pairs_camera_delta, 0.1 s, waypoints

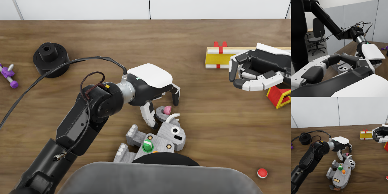R 184 -31 810, -87 43 -23, -48 -71 51, 0, tips -5 135 174, -4 152 172, -14 122 115, -33 124 111, -52 127 109. L 49 37 960, 36 68 63, 66 -67 34, 68, tips 9 96 185, 8 183 179, 17 123 114, 36 124 110, 55 127 108. Camera 864, -6 -52 -85

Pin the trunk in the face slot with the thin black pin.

R: position x=+0 y=+0 z=+0 rotation rx=+0.5 ry=+0.0 rz=+0.3 thumb thumb_x=+0 thumb_y=+0 thumb_z=+0 index index_x=+0 index_y=+0 index_z=+0 | L: position x=-6 y=-17 z=-14 rotation rx=+0.6 ry=+0.0 rz=-1.0 grip=+9 thumb thumb_x=+0 thumb_y=+0 thumb_z=+0 index index_x=+0 index_y=-1 index_z=+0 middle middle_x=+0 middle_y=+0 middle_z=+0 ring ring_x=+0 ring_y=+0 ring_z=+0
